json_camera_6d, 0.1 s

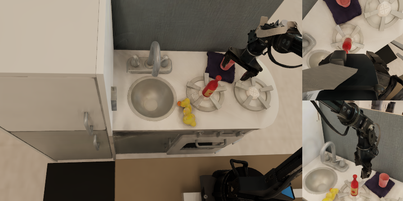R 231 -86 645, -13 37 92, 78 61 -14, 56. Camera 707, 11 -39 -91
{"arm": {"position": [0.231, -0.086, 0.645], "rotation": [0.612, -0.703, 0.362, 0.780, 0.610, -0.135], "gripper": 0.056}}

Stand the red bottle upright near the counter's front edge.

{"arm": {"position": [0.220, -0.083, 0.654], "rotation": [0.605, -0.703, 0.373, 0.787, 0.599, -0.148], "gripper": 0.056}}
